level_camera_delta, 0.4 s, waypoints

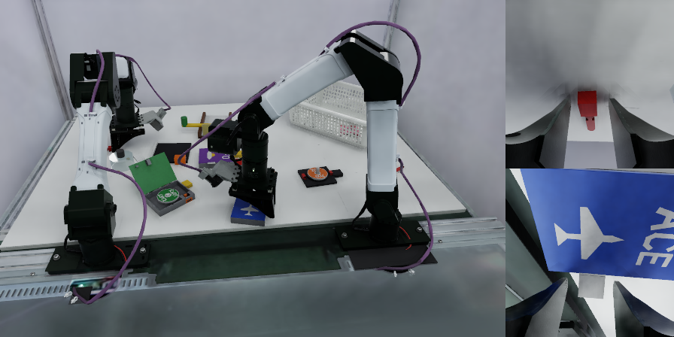R 41 577 683, 0 100 0, 14 0 99, 45. L -424 594 999, -8 100 -4, 35 -1 -94, 40. Camera 607, 0 56 83, 100 0 0

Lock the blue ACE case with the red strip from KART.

R500500500500500500456 L500501501500500501460
